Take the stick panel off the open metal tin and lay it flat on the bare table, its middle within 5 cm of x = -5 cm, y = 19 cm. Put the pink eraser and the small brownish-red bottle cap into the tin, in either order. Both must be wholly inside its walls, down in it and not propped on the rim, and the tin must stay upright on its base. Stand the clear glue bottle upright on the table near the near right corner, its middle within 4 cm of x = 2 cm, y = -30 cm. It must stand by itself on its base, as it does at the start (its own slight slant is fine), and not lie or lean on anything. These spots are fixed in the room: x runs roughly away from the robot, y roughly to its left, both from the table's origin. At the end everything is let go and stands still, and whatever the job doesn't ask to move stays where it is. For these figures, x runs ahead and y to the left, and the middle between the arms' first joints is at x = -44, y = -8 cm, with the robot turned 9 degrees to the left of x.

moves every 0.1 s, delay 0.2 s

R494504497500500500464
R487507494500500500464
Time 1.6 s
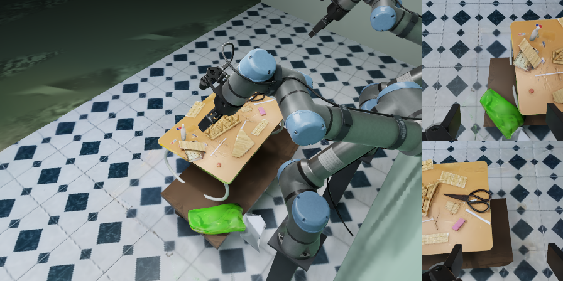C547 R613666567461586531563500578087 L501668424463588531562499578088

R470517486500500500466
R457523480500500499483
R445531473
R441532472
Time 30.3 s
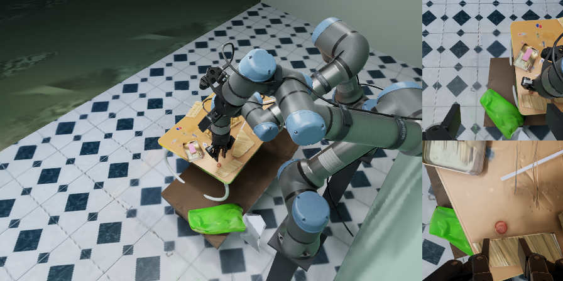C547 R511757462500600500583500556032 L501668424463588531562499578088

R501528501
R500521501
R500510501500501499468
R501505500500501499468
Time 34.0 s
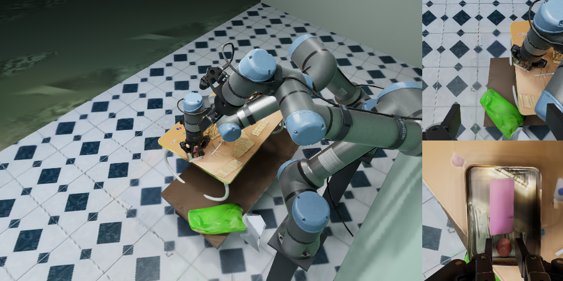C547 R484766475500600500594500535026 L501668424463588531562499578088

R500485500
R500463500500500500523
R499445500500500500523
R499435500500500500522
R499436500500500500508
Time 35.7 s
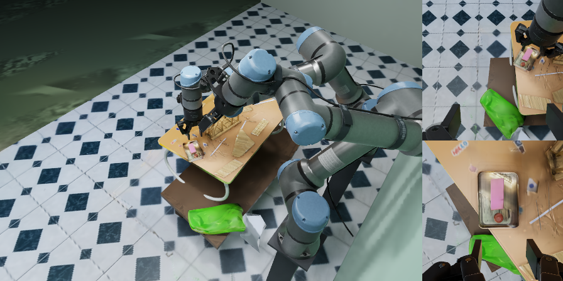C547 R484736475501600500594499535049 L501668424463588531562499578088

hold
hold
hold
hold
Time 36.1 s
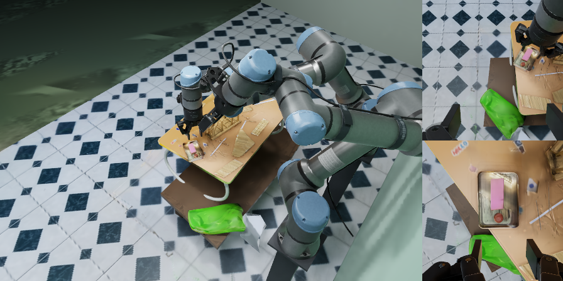C547 R484736475501600500594499535049 L501668424463588531562499578088

hold
hold
hold
hold
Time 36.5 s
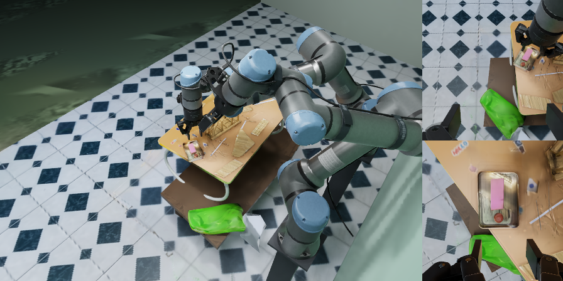C547 R484736475501600500594499535049 L501668424463588531562499578088

hold
hold
hold
hold
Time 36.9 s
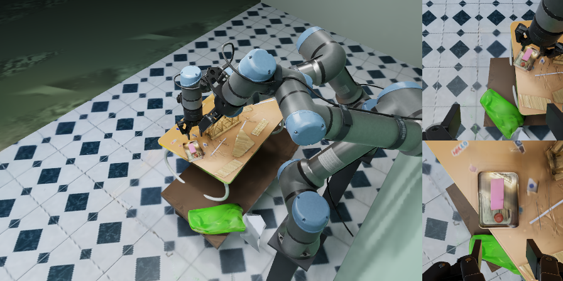C547 R484736475501600500594499535049 L501668424463588531562499578088

done
